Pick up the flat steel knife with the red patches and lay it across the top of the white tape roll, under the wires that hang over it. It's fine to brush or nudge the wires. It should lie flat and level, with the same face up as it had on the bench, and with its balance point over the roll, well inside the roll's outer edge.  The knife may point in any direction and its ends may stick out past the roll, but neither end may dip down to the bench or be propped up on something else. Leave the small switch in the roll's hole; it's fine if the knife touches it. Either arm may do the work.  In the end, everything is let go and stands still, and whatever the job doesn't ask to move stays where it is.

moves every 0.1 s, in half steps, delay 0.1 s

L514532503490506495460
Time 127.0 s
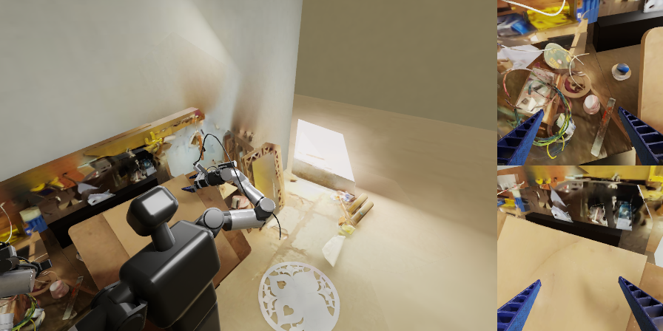C531 R412700538406527519519497598104e520701479 L292705399447559560576502565103e350693307

L527564504482512490460
L537592505473516484460
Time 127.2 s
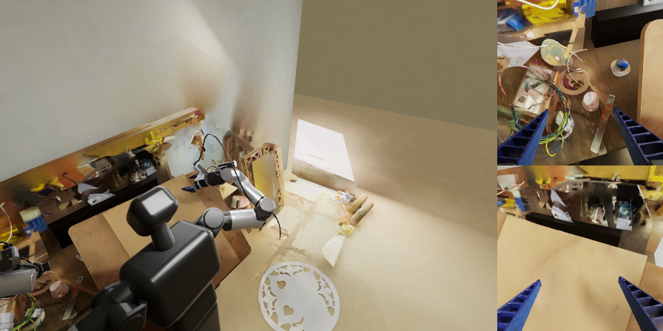C531 R412700538406527519519497598104e520701479 L294709399450563559578503563080e350692307

L542608506466520481476
L539616506464522481489
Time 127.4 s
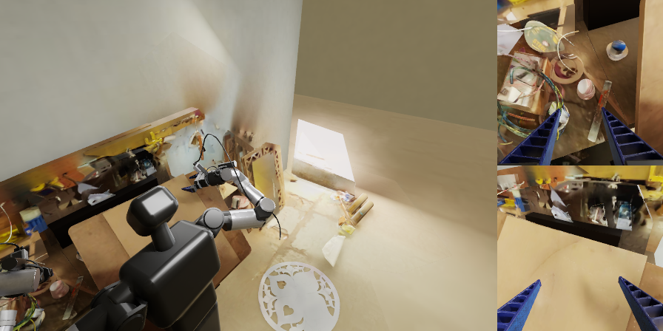C531 R412700538406527519519497598104e520701479 L298719400458572555582504557053e350689307

L534614504464522481500
L519572500475514487500
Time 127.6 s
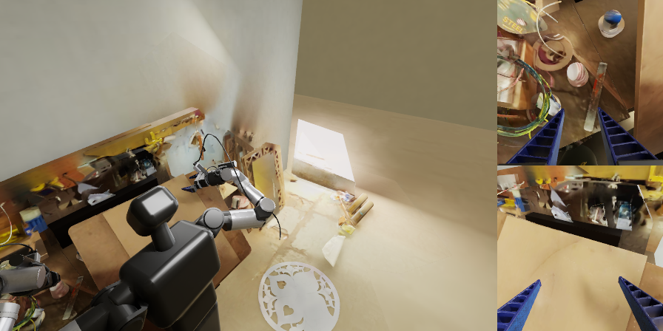C531 R412700538406527519519497598104e520701479 L302731401468581548587505549047e348684310

L517570501474516486500
L521594503466522481500
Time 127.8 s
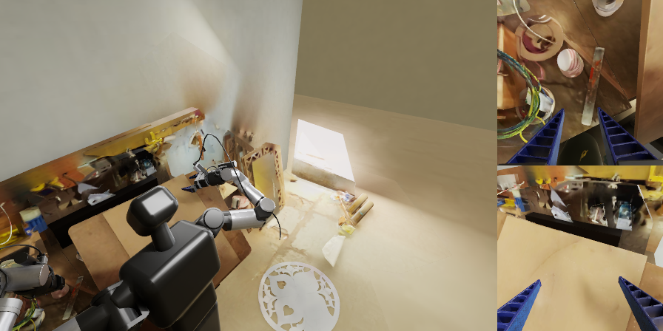C531 R412700538406527519519497598104e520701479 L304739401474587542590506544047e344685314

L522600505464522478500
L515588505466520481500
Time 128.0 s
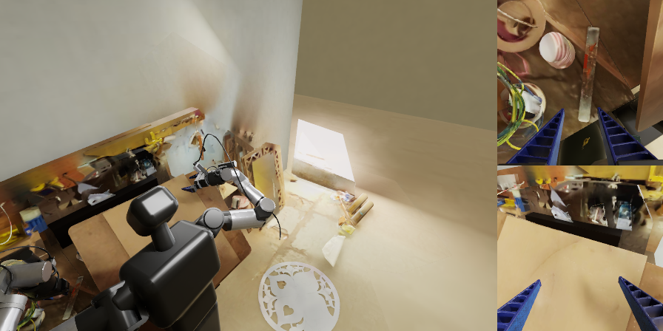C531 R412700538406527519519497598104e520701479 L307749401484594532593504535047e339693321

L507570503475514487500
L503558501484510489500
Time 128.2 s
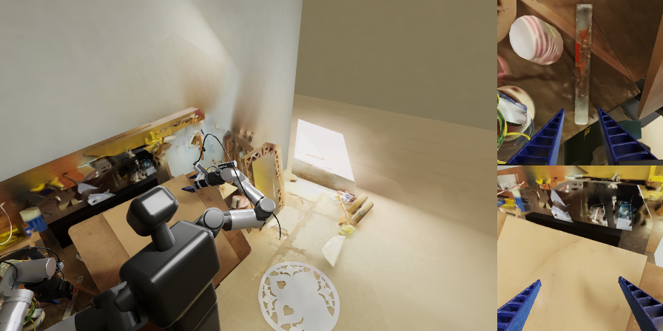C531 R412700538406527519519497598104e520701479 L308758401492597522596502529047e335698329

L501530497492504495500
L501510497e498494504
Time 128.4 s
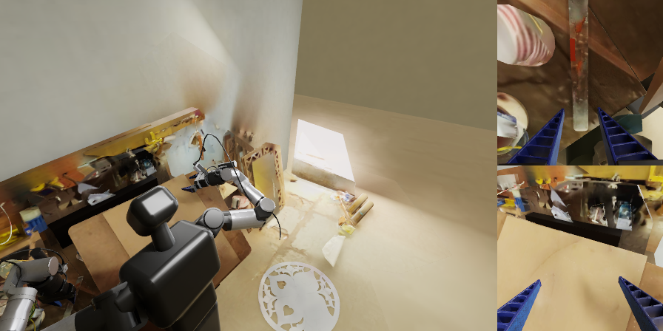C531 R412700538406527519519497598104e520701479 L308763401495598517597500526047e334701332

L500500500
hold
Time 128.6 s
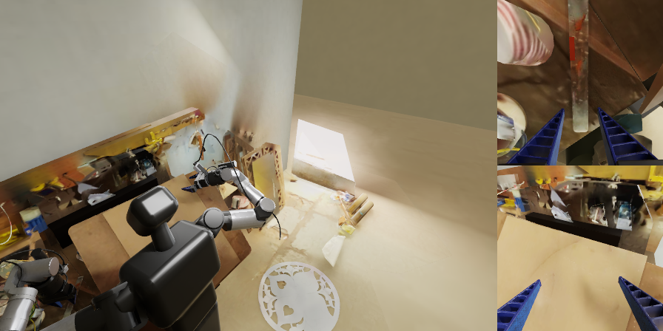C531 R412700538406527519519497598104e520701479 L308763401495598517597500526047e334700333

hold
hold
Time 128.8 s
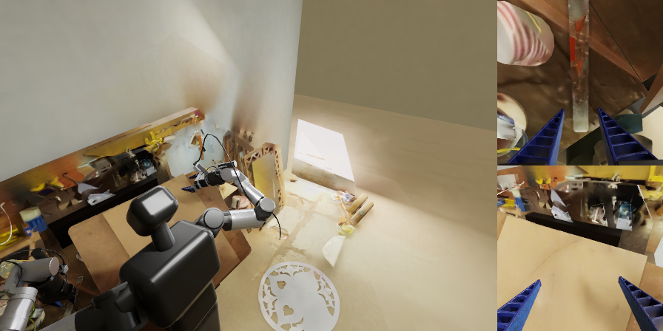C531 R412700538406527519519497598104e520701479 L308763401495598517597500526047e334700333

hold
L500506500
L499510498
L501510497
L500510500
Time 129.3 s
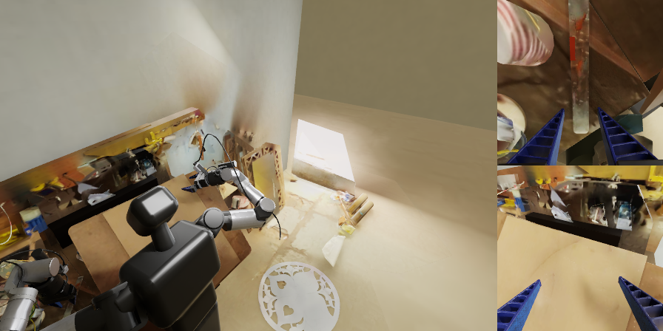C531 R412700538406527519519497598104e520701479 L308764401495598517597500526047e334700332

L500512500
L500510500
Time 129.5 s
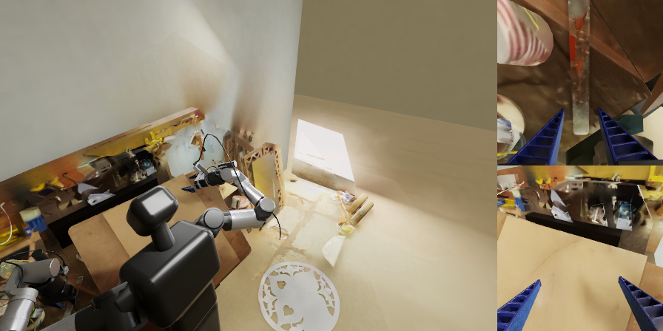C531 R412700538406527519519497598104e520701479 L308765401495598517597500526047e334701332

L501510497e499492498
L499512498e499492498
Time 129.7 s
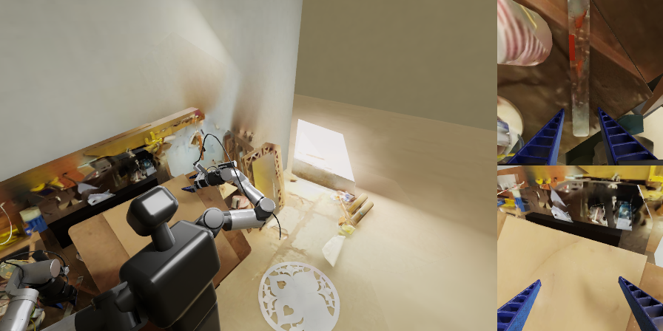C531 R412700538406527519519497598104e520701479 L308766401495598517597500526047e334701332

L498508497
L497506499
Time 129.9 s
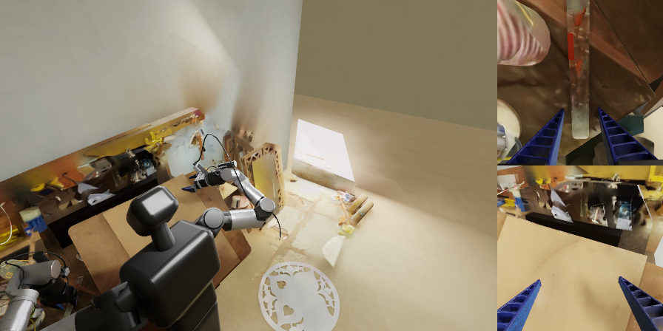C531 R412700538406527519519497598104e520701479 L308767401495598517597500526047e334700332

L497508499
L499512498
